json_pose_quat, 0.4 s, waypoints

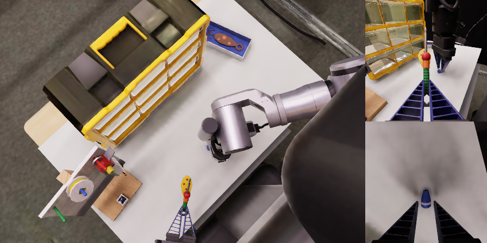R 199 -66 25, -2 1 -100, -87 49 3, 31. L 132 121 137, 61 -79 -11, -79 -61 -5, 11. Camera 178 82 1016, 14 -14 -98, -71 -71 0
{"right": {"position": [0.199, -0.066, 0.025], "rotation": [0.006, 0.505, -0.863, -0.012], "gripper": 0.031}, "left": {"position": [0.132, 0.121, 0.137], "rotation": [0.280, 0.662, -0.344, 0.604], "gripper": 0.011}}

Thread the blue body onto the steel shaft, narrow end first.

{"right": {"position": [0.198, -0.065, 0.018], "rotation": [0.005, 0.506, -0.863, -0.011], "gripper": 0.032}, "left": {"gripper": 0.000}}
